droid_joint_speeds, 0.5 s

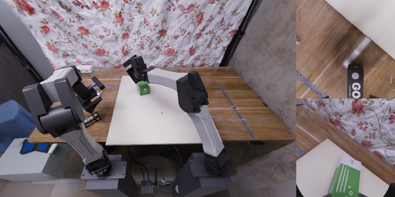R joints 39 131 113 -11 19 -14, 526 96 142, 84 27 -46, 46 -81 37, 49. L joints 23 95 77 -62 10 71, 291 384 108, 21 -10 -97, -75 -66 -9, 74. Camera -149 37 634, 69 0 -72, -2 -100 -2

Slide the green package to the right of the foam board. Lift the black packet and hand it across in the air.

[0.01, 0.08, 0.12, -0.04, 0.00, 0.00, 0.33, 0.00, 0.01, 0.01, -0.01, -0.01, 0.00, 0.00]
